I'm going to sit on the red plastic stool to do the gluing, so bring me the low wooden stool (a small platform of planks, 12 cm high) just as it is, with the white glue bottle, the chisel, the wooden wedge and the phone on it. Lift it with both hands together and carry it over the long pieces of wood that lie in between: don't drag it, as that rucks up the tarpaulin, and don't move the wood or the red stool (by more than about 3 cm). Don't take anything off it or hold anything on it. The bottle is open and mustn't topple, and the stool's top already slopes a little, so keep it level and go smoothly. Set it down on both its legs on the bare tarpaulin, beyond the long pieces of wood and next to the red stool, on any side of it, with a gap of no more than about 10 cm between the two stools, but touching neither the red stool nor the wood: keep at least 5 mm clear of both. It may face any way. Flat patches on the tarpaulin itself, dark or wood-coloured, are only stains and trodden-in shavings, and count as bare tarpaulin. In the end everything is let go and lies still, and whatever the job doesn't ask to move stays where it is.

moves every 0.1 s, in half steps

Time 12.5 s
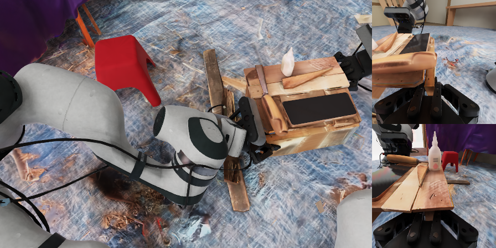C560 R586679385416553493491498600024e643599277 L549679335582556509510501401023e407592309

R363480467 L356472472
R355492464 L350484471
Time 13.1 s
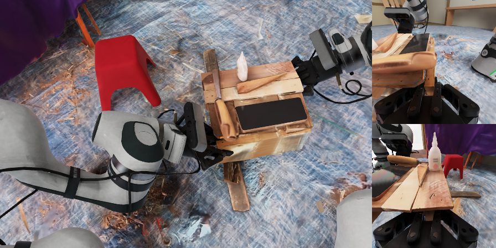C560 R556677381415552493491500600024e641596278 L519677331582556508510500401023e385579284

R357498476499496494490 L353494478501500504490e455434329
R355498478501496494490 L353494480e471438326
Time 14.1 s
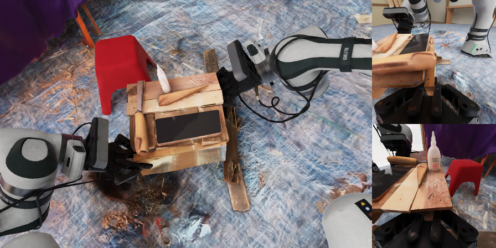C560 R498677374416553490490502599024e628596301 L462676323581558510511501401023e384563228

R363500491505498495490 L359494493
R367500490505498495490 L363496493
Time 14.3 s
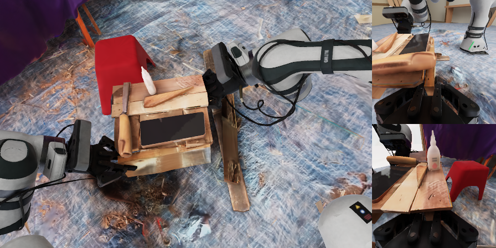C560 R488677372416553490490502599024e623596307 L452676322581558510511502401023e387562224

R381504492506496497490 L378500495
R392506495506496497490 L388502497
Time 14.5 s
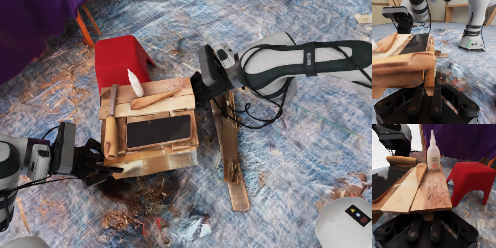C560 R479678371416553490490503599024e618596312 L443677321581558510511502401023e388561223

R409514498506496497490 L407510498
R423520500508496497490 L421518500
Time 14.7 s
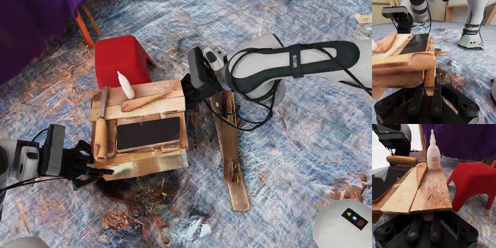C560 R473679371416554490490503599024e614596315 L437678321581558510511501401023e387561222

R441530501508496499490 L440528503e473520518
R456540505508496499490 L452536505e466524526
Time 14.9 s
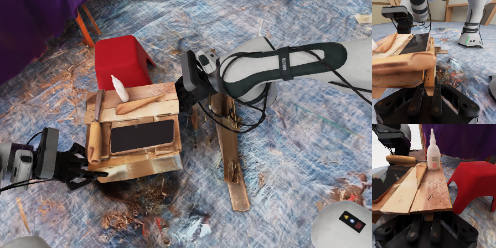C560 R469682370417555490490503599024e610597318 L433681320581558510511501401023e386562223

R471548507506496501490 L467544509
R479550509508496501490 L478550512
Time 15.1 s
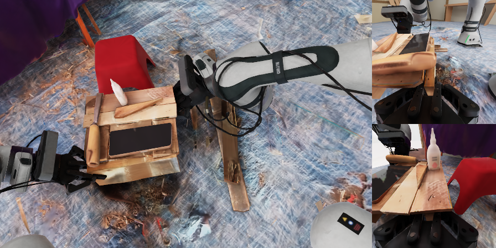C560 R468686369417555489490504599024e609599320 L431684319581559509511500401023e385563225

R484552513509496503490 L484554513
R486552514510496502490 L486556514
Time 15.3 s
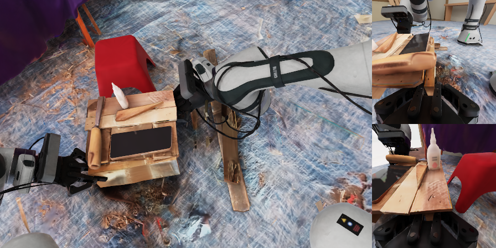C560 R468690369417555489490505599024e608602321 L431688319581559508511499401023e382565228

R486546516510496502490 L488552514
R486540516512496502490 L488548514
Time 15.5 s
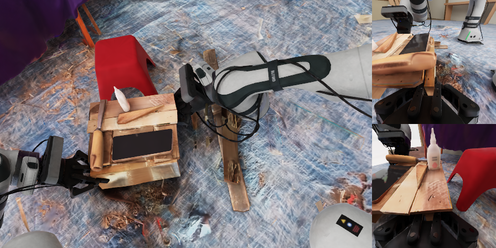C560 R468694369417555489491505599024e608605322 L431692319581559508510499401023e380567230

R486532516512496502490 L488542514
R486528514512496502490 L488536512503498495490
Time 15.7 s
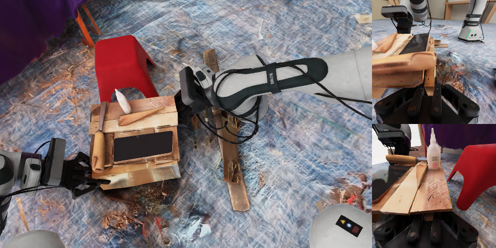C560 R468697369417555489491505599024e608607322 L431694320581559508510499401023e378568231

R486520514512496500490 L488530512
R486516514512496500490 L488526512
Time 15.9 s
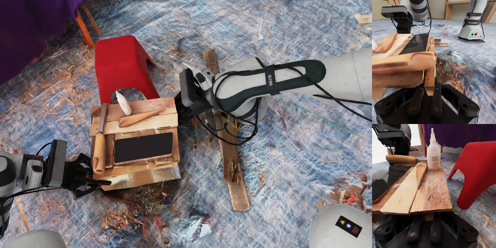C560 R468698369417555489491505599024e607608323 L431696320581558508510499401023e377570232

R488512514512494500490 L490522512
R490510514512494500490 L492520511
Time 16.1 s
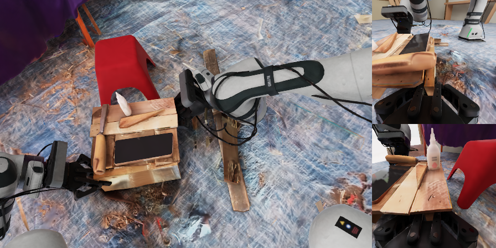C560 R467700369417555489491505599024e607608323 L430697320581558508511499401023e376571233

R494510513512494500490 L494518511e476532502
R496510513512494500490 L496518511e476530502
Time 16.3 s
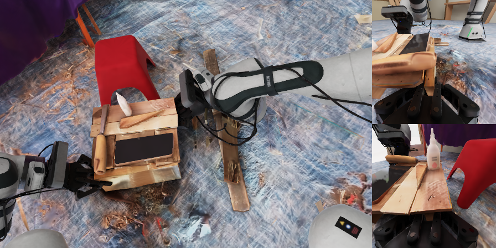C560 R467700370417555490491505599024e606608323 L431699320581558508511500401023e375572233

R498510510510494500490 L498516510
R500510510510496500490 L500516510
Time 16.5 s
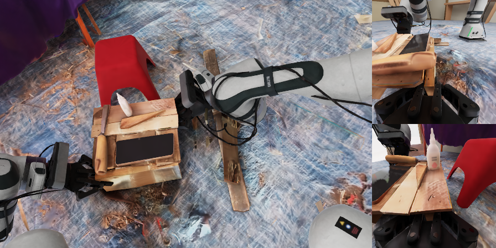C560 R468701370417555490491505599024e607609323 L431699320581558509510500401023e374573233

R498508510510496500490 L497512509
R497506509510494500490 L495512509
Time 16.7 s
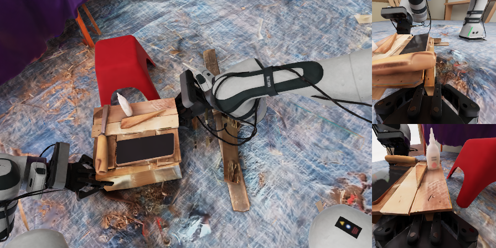C560 R468701370417555490491505599024e607609323 L431699320581557509510501401023e374573232

R497506507510494500490 L495510507
R497506507510494500490 L495510507
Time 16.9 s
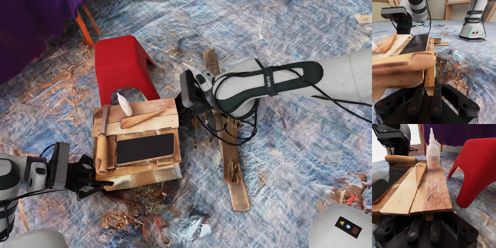C560 R468701370417555490491504599024e607609323 L431699320581557509510501401023e374574232

R497506507510494500490 L495510507
R497506507510494500490 L495510507
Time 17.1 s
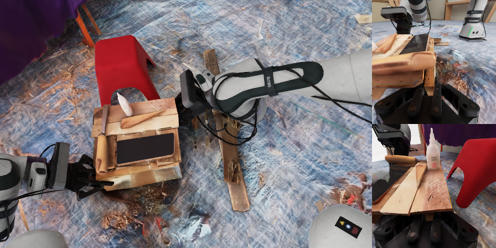C560 R468701370417555490491504599024e607609323 L431700320581557509510501401023e373574233

R497506507510496500490 L495510507
R497506505508496501490 L495508507
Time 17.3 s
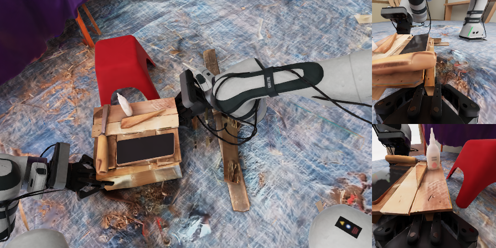C560 R468701371417555490490503599024e607610323 L431700321582557509510501401023e373575233

R498506502506496501490 L495506505
R498504500 L494504503
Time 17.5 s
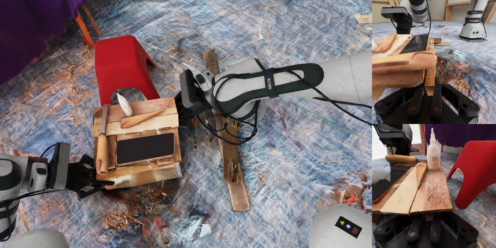C560 R468701371417555491489501599024e607611323 L431701321582556509510501401023e372576233

R498504500 L494502501
R500504498 L494500501
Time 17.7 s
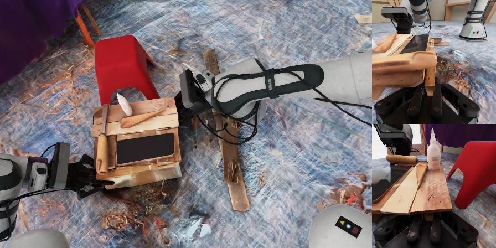C560 R467701371417555491489501599024e607611323 L431701321582556509510501401023e372576233

R500504498 L496500501
R500504498 L496498501
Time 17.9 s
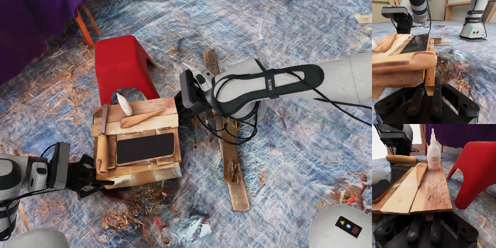C560 R467701371417555491489500599024e607612323 L431701321582556509510501401023e372576233

R500504498 L496498499
R500504498
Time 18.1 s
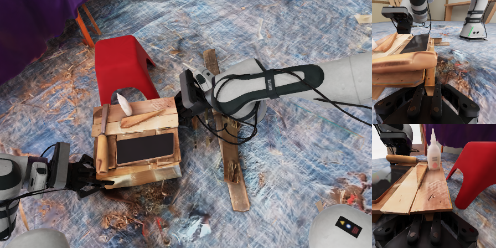C560 R467701371417555491489500599024e607612323 L431701321582556509511501401023e372576233

R500504498
R500504498
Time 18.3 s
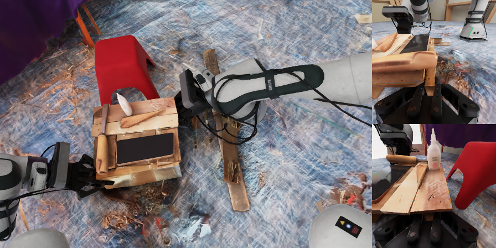C560 R467701371417555491489500599024e607612323 L431701321582556509511500401023e372576233

R500504498
R500504498
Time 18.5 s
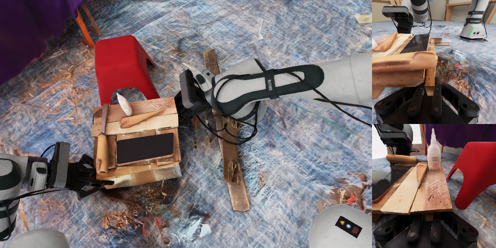C560 R467701371417555491489500599024e607612323 L431701321582556509511500401023e372576233

R500504498
R502508498500498498531 L498502498500500500532
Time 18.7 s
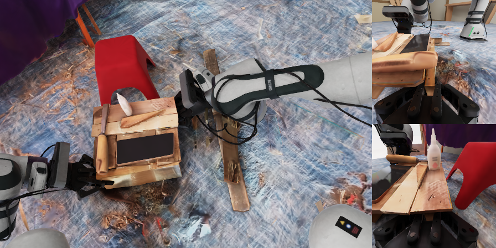C560 R467701371417555491489500599024e607612323 L431701321582556509511500401023e372576233

R502512498500498498531 L498506498500500500532
R502514498500498498531 L496510499500500500532
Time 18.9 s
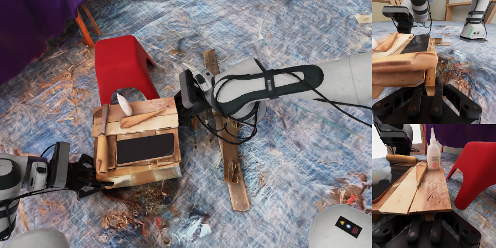C560 R467702372417555491489500599038e607612324 L431701321582556509511500401036e372576233

R505516495500500498522 L493514497500500500524
R513514494500500498512 L489514496500502500515
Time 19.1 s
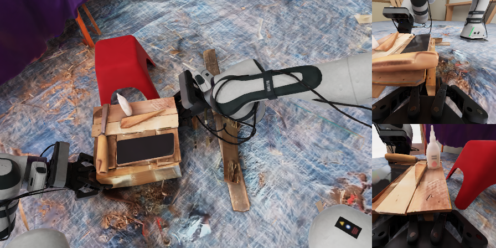C560 R467703372417555491489500599054e607613324 L430701322582557510512500401052e372576233

R523512494 L483514495500502500507
R542502498 L464510491
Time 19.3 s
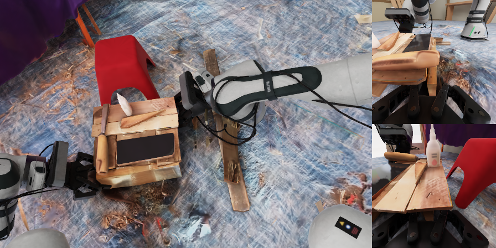C560 R468704372417555491489500599055e607613324 L429701322582557510512500401056e372576233

R561492499 L447504486
R581478498 L430492482
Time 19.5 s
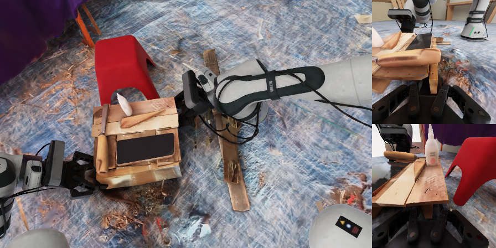C560 R471704374417556492490500600055e609613323 L426700323582557510512500401056e372576233

R594464493 L418480478
R591450488 L419470474
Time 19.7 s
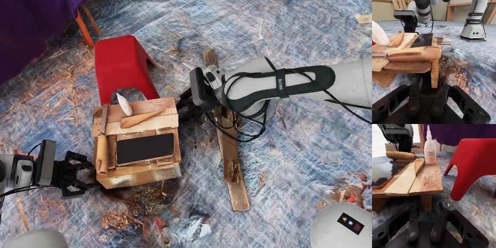C560 R476702375417555492491500600055e613613320 L420699322582556510513499401056e373575231

R586442483 L425464475e517484465
R565450476500494498500 L446468478e516486471
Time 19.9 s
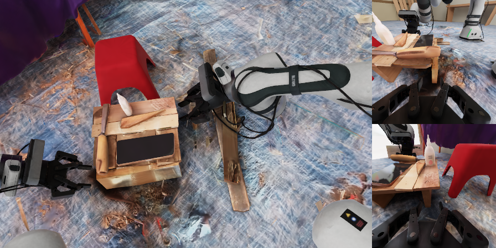C560 R482698377416554493492500600055e618612316 L415696322582557510513499401056e374574229

R548460472501494496500 L462476480
R528476469501494496500 L481488483
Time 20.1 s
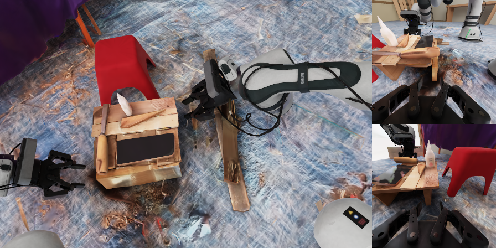C560 R485696377416554493492500600055e620611314 L412694321582557510513499401056e375573228

R517486469501494496500 L491498483
R512492470499494496500 L498502484
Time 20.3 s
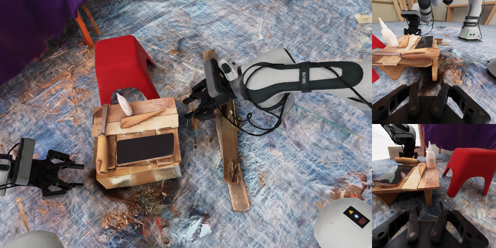C560 R485695376416554493491500600055e621610314 L412693321582557510513500401056e375573227

R512494472499494496500 L498504484
R514494476499494496500 L498504484
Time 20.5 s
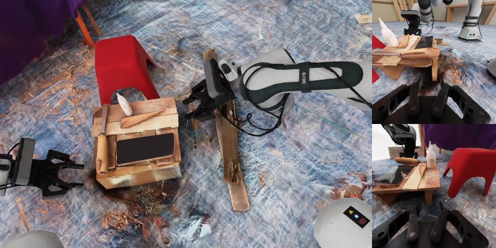C560 R485695376416554492491500600055e621610314 L412693321582557510512499401056e375573227

R514494476499494496500 L498504484
R515492479501496496500 L496504486
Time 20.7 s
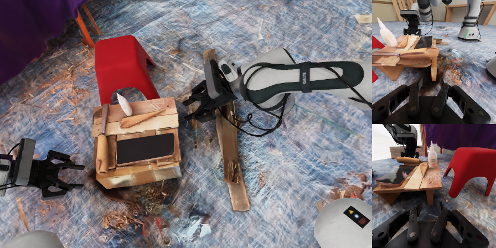C560 R485695375416554491490500599055e621609314 L412693321582557509512499401056e375573227

R512494484 L496504490
R509496491 L497504492
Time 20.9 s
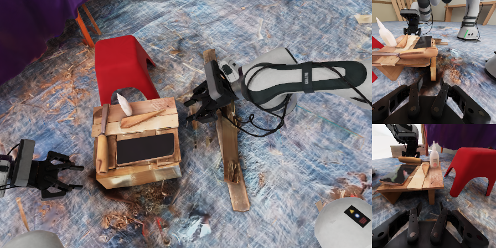C560 R487695373417556491489499599055e621607313 L411693320582557509511499401056e375573227

R503498495 L497504496
L499504496
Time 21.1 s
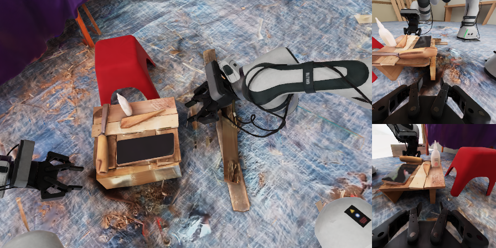C560 R487695372418556491488499599055e622606312 L411693320582557509511500401056e375573227

R496498503
R495500505
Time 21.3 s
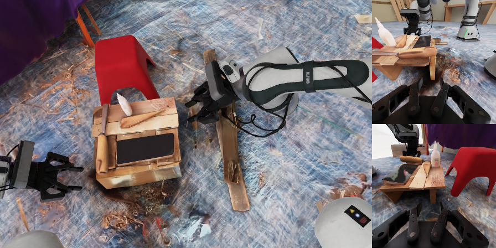C560 R487694372418556491488500599055e622606312 L411693319582557509511500401056e375573227

R495500505
R495500505
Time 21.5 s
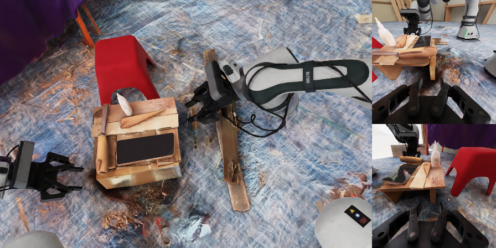C560 R487694372418556491488500599055e621606312 L411694319582557509511500401056e375573227

R495500505
R495500505
R495500505
R497500505
R497500505
R497500505
R497500505
R497500505
R496500503
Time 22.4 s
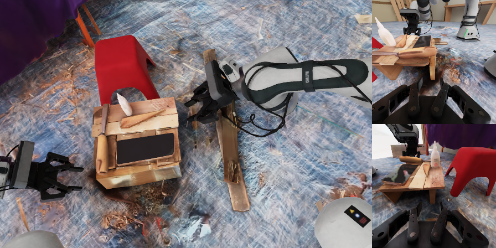C560 R487694373418556491488500599055e621606312 L411694319582557509511500401056e375573227

hold
hold
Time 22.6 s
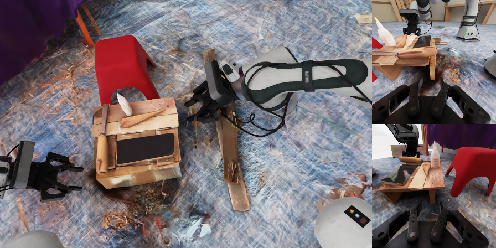C560 R487694373418556491488500599055e621606313 L411694319582557509510500401056e375573227

hold
hold
